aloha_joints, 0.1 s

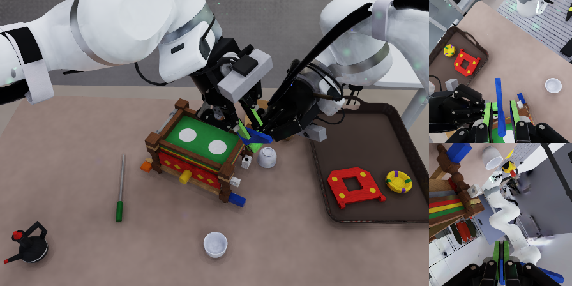R joints -19 26 34 -97 45 75 83, 438 -119 213, -70 66 -26, -70 -56 45, 7. L joints -69 3 28 -98 -32 113 107, 403 -101 308, -15 -50 -85, -70 66 -26, 29. Camera 12 -52 743, 63 2 -78, 3 -100 0
[-1.199, 0.050, 0.480, -1.712, -0.557, 1.971, 1.873, 0.33, -0.334, 0.455, 0.592, -1.689, 0.789, 1.305, 1.445, 0.08]

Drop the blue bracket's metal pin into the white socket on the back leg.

[-1.203, 0.060, 0.476, -1.725, -0.573, 1.996, 1.883, 0.33, -0.334, 0.455, 0.592, -1.689, 0.789, 1.305, 1.445, 0.00]
